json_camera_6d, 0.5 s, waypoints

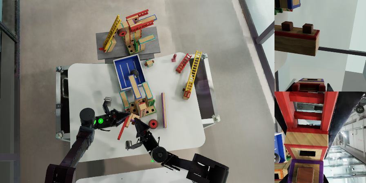R -5 132 991, -53 -81 24, 14 -36 -92, 31. L -40 108 996, 95 -22 23, 13 -38 -91, 31. Camera 1200, 0 -29 -96
{"right": {"position": [-0.005, 0.132, 0.991], "rotation": [-0.837, 0.456, -0.301, 0.136, -0.360, -0.923], "gripper": 0.031}, "left": {"position": [-0.040, 0.108, 0.996], "rotation": [-0.289, -0.897, 0.334, 0.131, -0.383, -0.915], "gripper": 0.031}}

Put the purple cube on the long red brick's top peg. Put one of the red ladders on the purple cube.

{"right": {"position": [-0.020, 0.139, 0.982], "rotation": [-0.788, 0.515, -0.337, 0.155, -0.363, -0.919], "gripper": 0.016}, "left": {"position": [-0.028, 0.120, 0.986], "rotation": [-0.218, -0.920, 0.325, 0.184, -0.366, -0.912], "gripper": 0.016}}
